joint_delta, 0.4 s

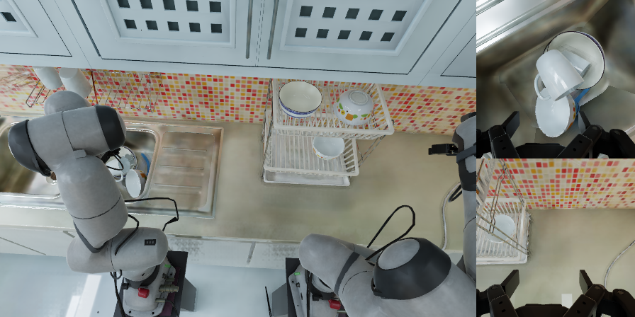R joints -16 -32 -34 -137 5 129 -51, 348 -655 394, 48 -1 -88, -1 -100 0, 88. L joints 8 21 22 -137 -37 154 0, 429 568 32, 11 -9 -99, 87 -47 14, 88. Camera -156 -5 1109, 52 1 -85, 5 -100 2

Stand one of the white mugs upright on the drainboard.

L555622507658408372278500
